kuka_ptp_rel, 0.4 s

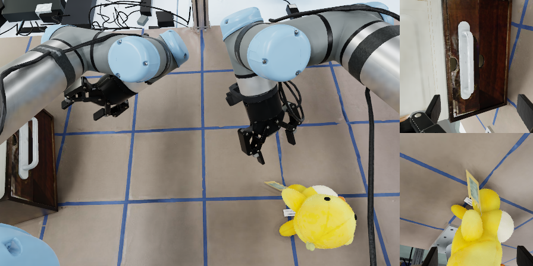R joints 105 -73 91 -70 -100 -12, 381 -184 204, -55 -32 -77, 50 -87 0, 88. L joints -106 -116 -86 -113 140 -53, 502 303 232, -21 86 -46, 10 -45 -89, 88. Camera 175 -24 784, 42 3 -91, -2 -100 -5

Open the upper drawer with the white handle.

R: PTP_REL {A1 0.03, A2 0.01, A3 0.03, A4 0.04, A5 -0.09, A6 0.03}
L: PTP_REL {A1 0.05, A2 -0.36, A3 0.30, A4 -0.77, A5 0.10, A6 -0.58}
